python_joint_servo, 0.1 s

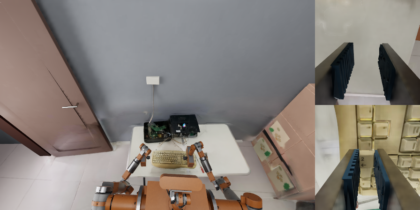R joints 130 -87 -115 -80 19 115 -64, 424 -188 72, 1 -1 -100, 100 0 1, 13. L joints -105 -94 127 -108 -6 123 44, 401 229 101, 0 1 -100, -100 -8 0, 25. Camera -105 76 1374, 70 3 -71, 5 -100 0
right.servo_j([2.271, -1.520, -2.008, -1.398, 0.326, 2.009, -1.119])
right.gripper.move(0.013)
left.servo_j([-1.828, -1.645, 2.222, -1.891, -0.108, 2.147, 0.775])
left.gripper.move(0.025)

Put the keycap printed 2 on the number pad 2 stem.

right.servo_j([2.270, -1.467, -1.990, -1.382, 0.340, 1.979, -1.149])
right.gripper.move(0.008)
left.gripper.move(0.024)
